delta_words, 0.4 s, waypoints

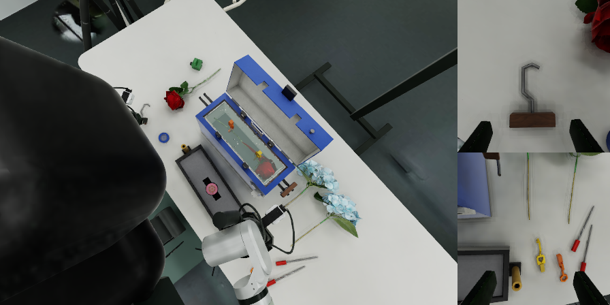R 99 715 -93, 38 92 0, 58 -24 -78, 82. L -397 841 340, 16 88 45, 94 0 -34, 82. Camera 894, 0 98 22, 100 0 0

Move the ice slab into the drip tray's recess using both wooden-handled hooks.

R right 78 down 25 near 6 tipnear 4 cw 24 tipleft 7 open 1 L right 0 tipaway 0 open 1
